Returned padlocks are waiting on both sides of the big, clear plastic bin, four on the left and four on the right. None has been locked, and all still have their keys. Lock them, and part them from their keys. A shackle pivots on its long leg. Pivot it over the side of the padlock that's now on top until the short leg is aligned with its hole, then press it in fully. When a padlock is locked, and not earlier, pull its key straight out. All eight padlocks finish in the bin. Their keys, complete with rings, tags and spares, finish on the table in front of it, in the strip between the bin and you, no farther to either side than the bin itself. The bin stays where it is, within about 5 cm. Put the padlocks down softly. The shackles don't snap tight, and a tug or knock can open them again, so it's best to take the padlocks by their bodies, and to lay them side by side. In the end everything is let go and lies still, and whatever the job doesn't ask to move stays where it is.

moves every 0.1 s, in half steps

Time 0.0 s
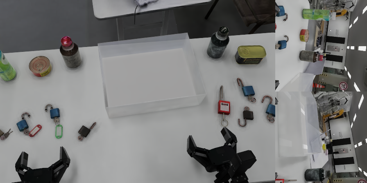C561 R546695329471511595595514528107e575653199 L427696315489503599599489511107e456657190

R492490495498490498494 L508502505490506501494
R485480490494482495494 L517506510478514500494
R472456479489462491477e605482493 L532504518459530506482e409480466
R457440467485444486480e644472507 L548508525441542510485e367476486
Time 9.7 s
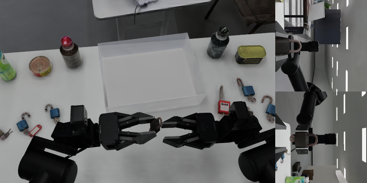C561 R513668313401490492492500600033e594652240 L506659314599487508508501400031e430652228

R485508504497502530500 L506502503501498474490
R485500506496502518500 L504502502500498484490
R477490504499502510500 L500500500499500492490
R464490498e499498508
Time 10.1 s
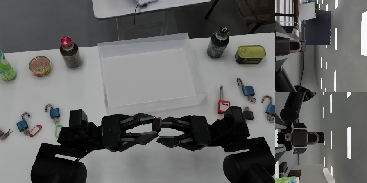C561 R508668314404474494494501600033e585654242 L507659314596474508508500400031e436655229

R466490496500500500494e509496511
R475494493500496498494
R486496497500498500475 Le487494505
R494498499500500500477 Le485494506
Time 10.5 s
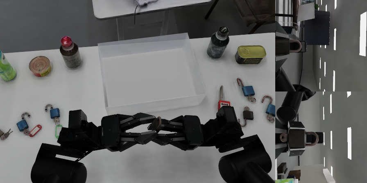C561 R504667313404474493493501600018e586653243 L507659314596473508508500400031e435654229

R498500500500500500487
R498498500500500502491e511494509
R498502500500500502491e511494511
R498504500502500498491
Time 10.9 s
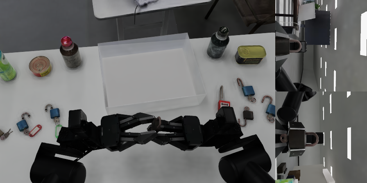C561 R504667313404474493493501600016e586653245 L507659314596474508508500400031e435654229

R494516499
R490530499
R486540500
R486542499
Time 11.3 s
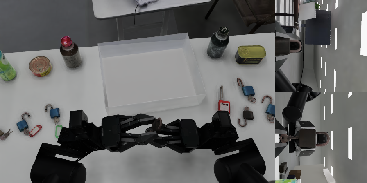C561 R502674313404475493493500600017e583653247 L507659313596474508508499400031e434654229

R496534502 L495504513499490506490
R504526504498500498490e495492526 L489510523499480514490e471492487
R526534519501500476490e544484525 L478526540493460527490e450488464
R546550525505496454490 L470540555490446541490
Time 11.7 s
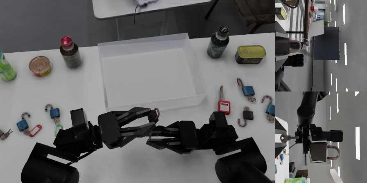C561 R503680314402482493492502600017e582652250 L505662320595485526526499403031e429653226

R568542539509494437490 L464542556481440544490
R575536546508494422490 L461538562477436542490
R583528549513492417490 L463538560474436537490
R579528547513492417490 L465536561468436535490
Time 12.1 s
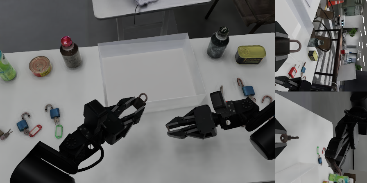C561 R521692324411544489489502599017e605640257 L495674336565527570573499432031e424651221

R577526551515492419490 L467532563463436528490
R577526551515492419490 L470522569463436524490
R550534540511492435490 L472520573460436518490
R523542529509492451490 L474518576457434509490
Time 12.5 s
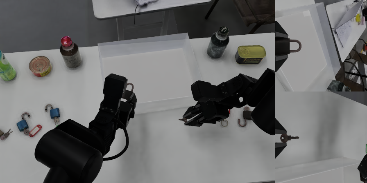C561 R535699334447584492485499599017e609631267 L486683349519561577597501476031e442654233

R485562508503496474490 L476528578461440504490
R458572496501498492490 L484538579464448498490
R459570488 L486564577476468497490
R467558488 L479576586492484501490
